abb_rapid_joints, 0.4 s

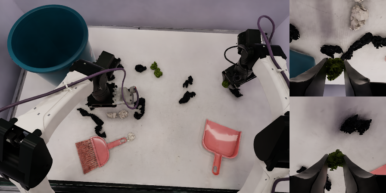R joints 0 131 115 -65 15 59, 469 -331 70, 16 -26 -95, -87 -49 -1, 24. L joints -23 118 95 -66 1 64, 363 193 67, -1 0 -100, -100 -8 1, 27. Camera 147 2 763, 34 1 -94, 4 -100 1
T_ROB_R: MoveAbsJ [-0.5,130.9,114.7,-64.5,15.4,58.6], vmax, fine, tool0;
T_ROB_R: g_MoveTo 24.3;
T_ROB_L: MoveAbsJ [-23.0,118.5,94.5,-66.2,0.9,63.9], vmax, fine, tool0;
T_ROB_L: g_MoveTo 27.3;

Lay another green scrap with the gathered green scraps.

T_ROB_R: MoveAbsJ [-0.4,131.1,114.8,-64.6,15.8,58.1], vmax, fine, tool0;
T_ROB_R: g_MoveTo 20.1;
T_ROB_L: MoveAbsJ [-22.9,119.2,94.5,-66.1,0.8,64.0], vmax, fine, tool0;
T_ROB_L: g_MoveTo 22.9;
